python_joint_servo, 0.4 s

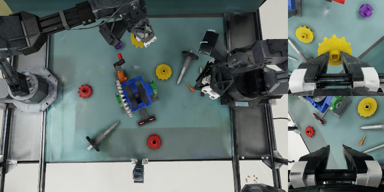R joints 0 -35 35 8 64 30, -29 -204 245, -13 43 -89, 83 -45 -34, 29. L joints 19 26 -27 1 85 162, 172 -9 191, 3 -9 -100, 81 59 -2, 23. Camera -161 -10 797, 16 -2 -99, -2 -100 2
right.servo_j([0.003, -0.618, 0.612, 0.142, 1.118, 0.531])
right.gripper.move(0.029)
left.servo_j([0.336, 0.454, -0.463, 0.017, 1.481, 2.832])
left.gripper.move(0.023)

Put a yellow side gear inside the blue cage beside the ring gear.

right.servo_j([0.046, -0.630, 0.648, 0.153, 1.018, 0.743])
right.gripper.move(0.028)
left.servo_j([0.207, 0.323, -0.389, 0.049, 1.367, 2.793])
left.gripper.move(0.013)
